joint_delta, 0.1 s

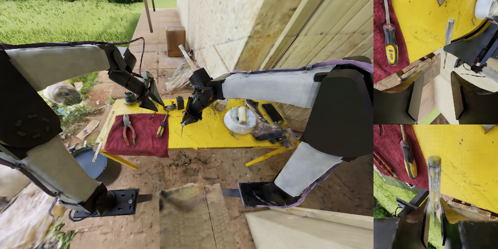R joints 35 113 82 -34 -21 53, 309 13 92, 12 52 -85, -20 -83 -53, 14. L joints -10 113 95 -61 41 -18, 351 127 163, 3 -67 -74, 6 -74 67, 43. Camera 18 24 515, 54 -5 -84, -5 -100 2

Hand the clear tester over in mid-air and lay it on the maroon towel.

R482434440589420476486 L480512517537569477499
